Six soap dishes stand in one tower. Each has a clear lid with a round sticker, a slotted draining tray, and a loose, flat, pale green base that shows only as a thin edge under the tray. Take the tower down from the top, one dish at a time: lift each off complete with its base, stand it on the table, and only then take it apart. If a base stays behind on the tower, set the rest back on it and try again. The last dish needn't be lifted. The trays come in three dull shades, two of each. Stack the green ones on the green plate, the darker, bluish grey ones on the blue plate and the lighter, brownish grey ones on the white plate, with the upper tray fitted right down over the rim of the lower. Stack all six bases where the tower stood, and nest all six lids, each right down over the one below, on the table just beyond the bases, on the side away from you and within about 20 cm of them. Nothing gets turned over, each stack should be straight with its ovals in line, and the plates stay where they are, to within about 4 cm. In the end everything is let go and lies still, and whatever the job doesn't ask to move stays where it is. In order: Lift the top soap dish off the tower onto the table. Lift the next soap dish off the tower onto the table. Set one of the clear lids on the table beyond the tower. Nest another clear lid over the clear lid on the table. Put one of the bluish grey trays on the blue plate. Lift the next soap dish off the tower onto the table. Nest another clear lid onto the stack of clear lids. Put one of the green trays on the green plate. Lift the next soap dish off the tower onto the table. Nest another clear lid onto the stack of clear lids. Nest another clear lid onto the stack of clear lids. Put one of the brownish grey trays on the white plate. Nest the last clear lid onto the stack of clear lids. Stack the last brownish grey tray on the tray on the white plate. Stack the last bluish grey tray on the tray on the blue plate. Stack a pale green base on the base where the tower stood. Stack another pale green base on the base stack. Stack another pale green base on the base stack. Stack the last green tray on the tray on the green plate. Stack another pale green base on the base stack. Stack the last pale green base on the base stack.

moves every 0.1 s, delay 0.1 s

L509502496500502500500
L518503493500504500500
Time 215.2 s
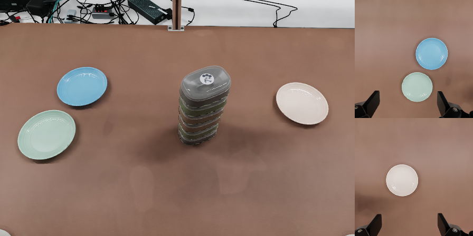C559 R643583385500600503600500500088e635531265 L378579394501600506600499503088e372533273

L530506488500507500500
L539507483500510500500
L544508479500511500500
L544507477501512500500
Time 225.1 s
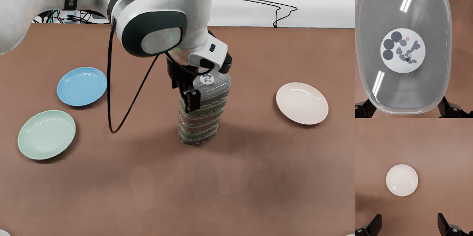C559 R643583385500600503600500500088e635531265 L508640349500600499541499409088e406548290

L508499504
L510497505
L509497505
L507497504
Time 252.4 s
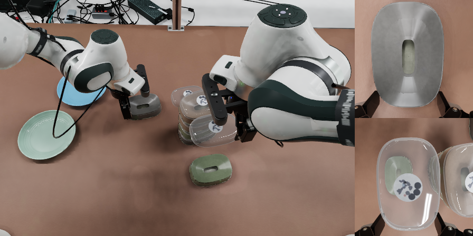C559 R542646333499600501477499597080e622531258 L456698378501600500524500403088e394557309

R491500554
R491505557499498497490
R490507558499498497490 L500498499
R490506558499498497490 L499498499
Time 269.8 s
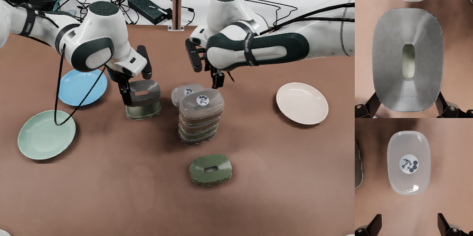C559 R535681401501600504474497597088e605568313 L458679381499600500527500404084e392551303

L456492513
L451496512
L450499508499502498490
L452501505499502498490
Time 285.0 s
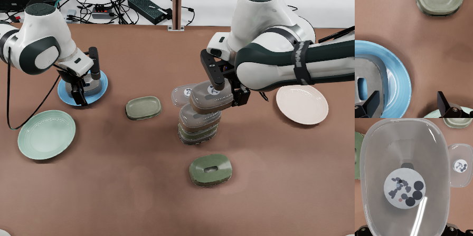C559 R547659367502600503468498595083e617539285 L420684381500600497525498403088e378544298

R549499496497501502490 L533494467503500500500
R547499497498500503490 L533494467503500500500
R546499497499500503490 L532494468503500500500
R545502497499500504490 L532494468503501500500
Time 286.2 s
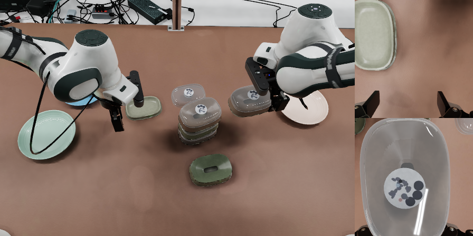C559 R580674371501600501475499597083e624538285 L456683356499600497524498403088e390543292

R508550501 L532499472503500499500
R508548501499501501490 L534501473
R507546500499502500490 L535502473
R505539499 L537503475
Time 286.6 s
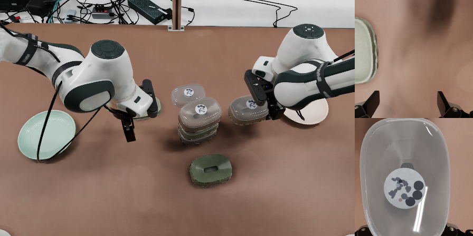C559 R582688371500600500475500597083e624543294 L466683347499600498525499403088e393543290

R502533500 L539504476
R499524500 L541505477
R498518500 L542506478
R498513501 L542507478
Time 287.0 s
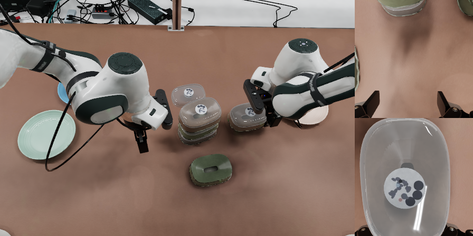C559 R584698371500600500476501597083e623547301 L476683338499600500525500403088e398544289

R499511501 L542507477501502499500
R499507501 L542508477
R499504501 L542507476
R499502502 L541507476
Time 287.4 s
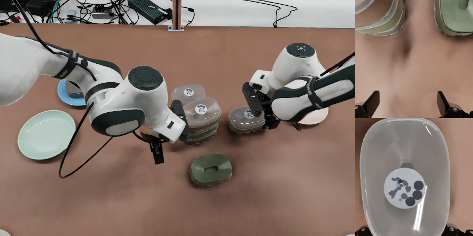C559 R584701370500600500476501597083e623549302 L489684330500600500524500403088e403546290

R499501502 L541507477
R499501502 L540507478
R499501501 L537507480
R499502501 L529506486
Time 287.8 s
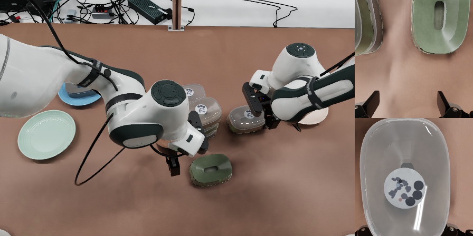C559 R584701370500600500476500597083e623549302 L500686322500600500523500403088e409550290

R499502501 L524505489
L520504493
L517504494
L515503495
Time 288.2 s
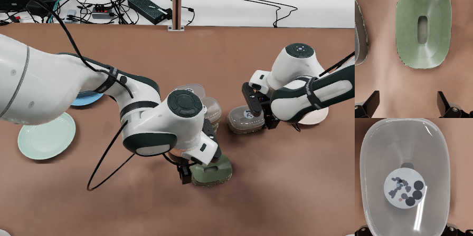C559 R584701371500600500476500597083e623549303 L508687317500600500523500403088e413553290

L511503497
L510503498
L509502498
L509502498
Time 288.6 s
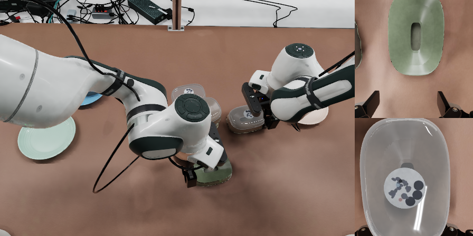C559 R584702371500600500476500597083e622549303 L511688315500600500523500403088e415554290

L509502498
L509502498
L507502499
L505502501
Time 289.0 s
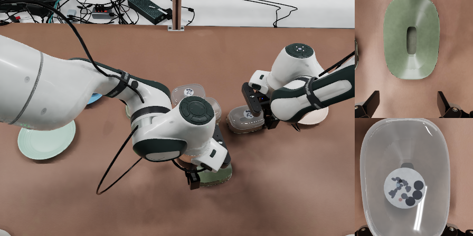C559 R584702371500600500476500597083e622549303 L513688314500600500523500403088e417555290

L503502502
L501501503
L501501503
L501501502
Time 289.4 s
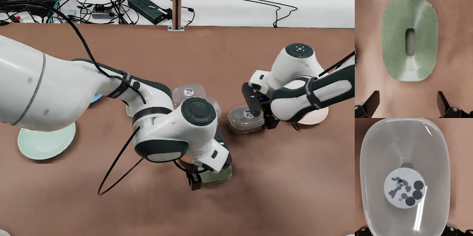C559 R584702371500600500476500597083e622549303 L514688313500600500523500403088e417556290

L501501502
hold
hold
hold
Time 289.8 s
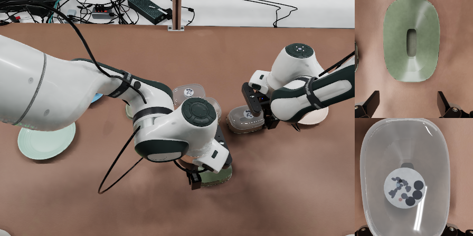C559 R584702371500600500476500597083e622549303 L514688314500600501523501403088e417556290

hold
hold
R500499499500500500514 L501509499
R500499499500500500505 L503518499
R500499499500500500505 L504525499
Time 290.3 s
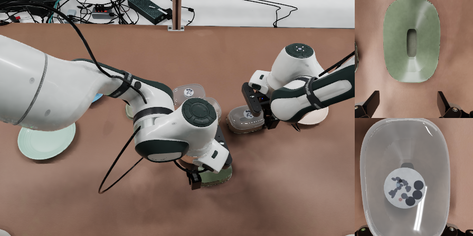C559 R584702371500600500476500597085e622549303 L514689314500600501523501403088e418557291

L507528499
R504492500 L510525500
R508485501 L512520501
R505477503500499500500 L511511502
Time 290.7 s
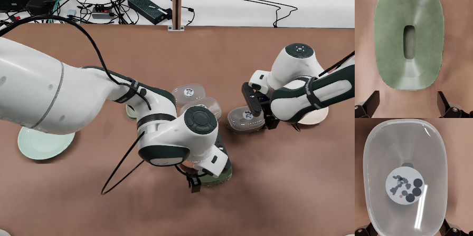C559 R584701371500600500476500597088e623549303 L514697314498600500523501403088e421560292

R502473503500498500500 L509505502
R501475500 L506500502
R496482495498497500500 L504499501
R493489492497498500500 L503498501
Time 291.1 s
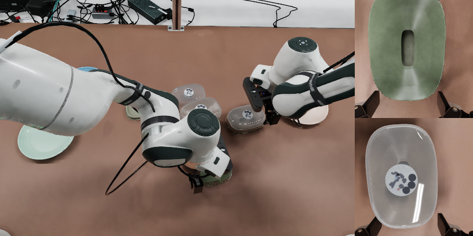C559 R583696373501600502476498597088e623547300 L516699314499600500523500403088e422563293

R492495491497498501500 L503499501
R495497492497499501500 L505499501
R498498493497499501500 L506500502
R500498494 L506500501
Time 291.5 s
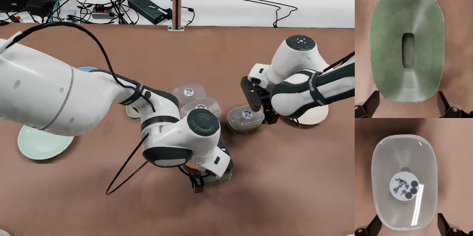C559 R581694373500600502475498597088e623546299 L517699314500600500523500403088e423563293

R500498494 L508501502
R500498494 L509502502
R501498494 L507502501
R500498495 L505503501
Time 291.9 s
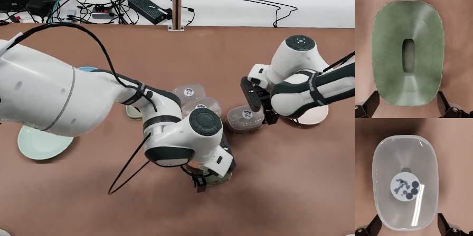C559 R581695372501600502475498597088e623546299 L519698315501600501523501403088e423563293

R501497497 L502503500
R501497499 L500502500
R501497500
R500498500
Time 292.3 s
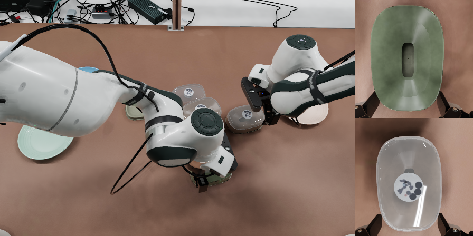C559 R581694371500600500474500597088e623546299 L520699315501600501523501403088e424564293

hold
hold
hold
hold
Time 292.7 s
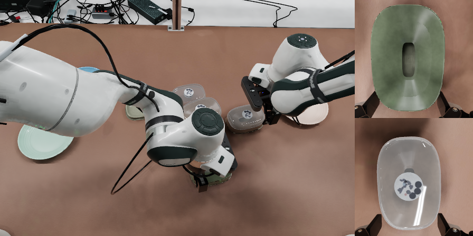C559 R581694371500600500474500597088e623546299 L520699315500600501523501403088e424564293

hold
hold
hold
R500501500500500500482 L500500499499500500482
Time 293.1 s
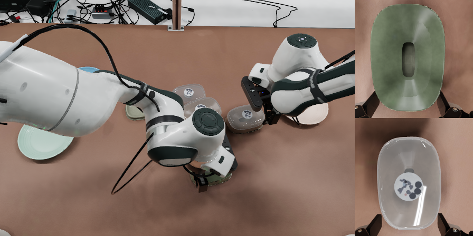C559 R581694371500600500474500597088e623546299 L520699315500600501523501403088e424565293

R500501500500500500482 L500500500499500500482
R500501500500500500483 L500500499499500500483
R500501500500500500490 L500500499499500500488
R501492498500500500490 L499490498499500500488
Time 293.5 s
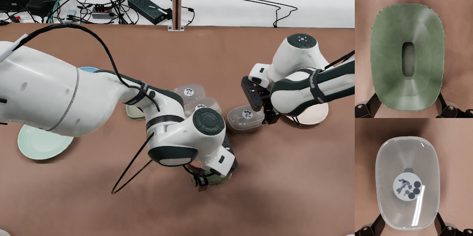C559 R581694371500600500474500597080e623546298 L520699315500600501523501403083e424565293

R502482497500500500490 L497480498499500500488
R499472502 L493468498
R496464507 L487457498
R490468519 L472458500
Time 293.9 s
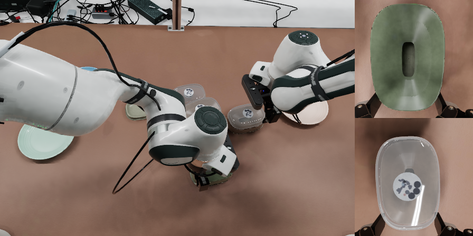C559 R581690371499600499474501597080e624545297 L520696315500600501523501403083e423563293

R484475530 L457465500
R479486538 L443475499
R476494543 L435483497
R472502545499501500490 L435487496
